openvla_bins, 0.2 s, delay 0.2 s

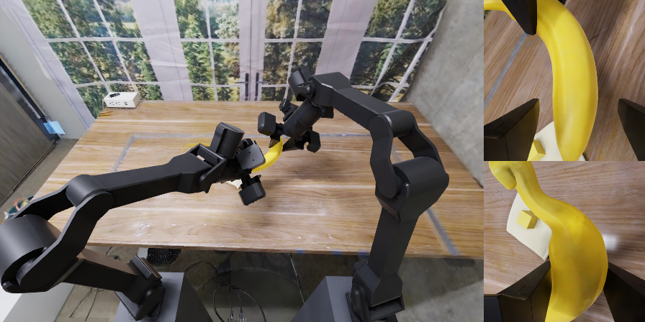R 102 -42 687, -41 49 77, 91 29 30, 29. L 32 17 654, 53 -2 85, 41 88 -23, 56. Camera 626, -2 -68 -73

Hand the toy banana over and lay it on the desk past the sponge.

128 128 128 128 128 128 0 122 132 123 128 128 128 176
